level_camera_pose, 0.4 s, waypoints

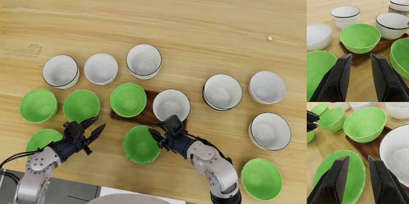R 4 597 128, -66 53 54, 73 26 63, 26. L -152 591 140, 64 36 68, 73 0 -68, 25. Camera 693, 0 95 32, 100 0 0
R501649282434553554573526563026 L462648285564536568573500432025

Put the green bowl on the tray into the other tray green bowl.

R501660282434553553573527564024 L462648285564536568573500432024
